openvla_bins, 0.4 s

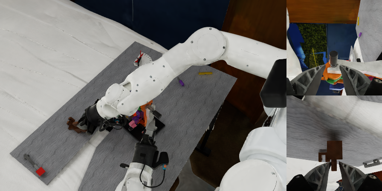R -249 104 945, -71 37 60, -12 77 -62, 22. L 32 101 864, 25 -79 56, 5 58 81, 28. Camera 1038, 0 -63 -78

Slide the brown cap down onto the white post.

125 130 130 128 128 128 67 128 128 128 128 128 128 89
